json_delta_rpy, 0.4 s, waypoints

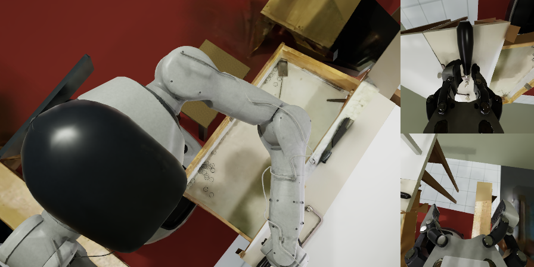R 461 -247 302, 82 12 -57, 16 -99 2, 120. L 475 66 209, 12 -4 -99, -99 9 -12, 21. Camera 220 23 1371, -13 17 -98, 79 61 0

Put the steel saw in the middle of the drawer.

{"left": {"position": {"x": -1.2, "y": 1.3, "z": 7.4}, "rotation": {"roll": -0.6, "pitch": 0.2, "yaw": 0.4}, "grip": 0.00}}
